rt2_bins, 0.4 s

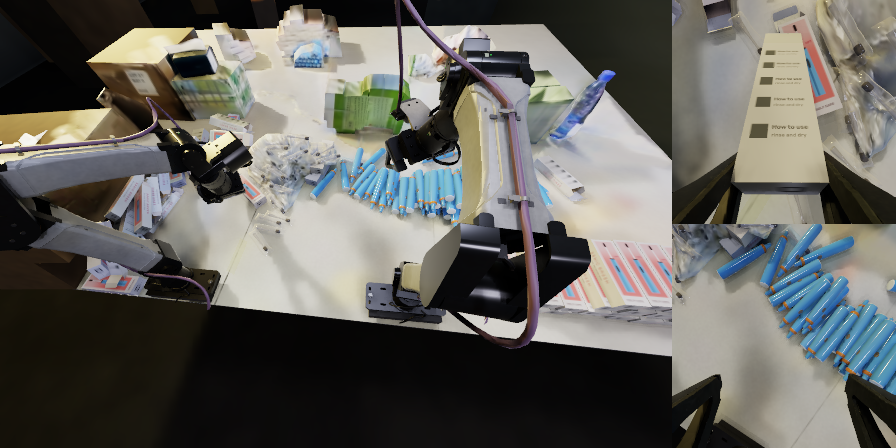R 257 -279 290, 41 28 -87, 52 -85 -3, 85. L 239 205 157, 41 28 -87, 49 -87 -5, 49. Camera -157 -176 656, 52 9 -85, 10 -99 -5

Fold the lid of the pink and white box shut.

0 124 146 121 131 126 163 26 127 112 130 128 129 70 119
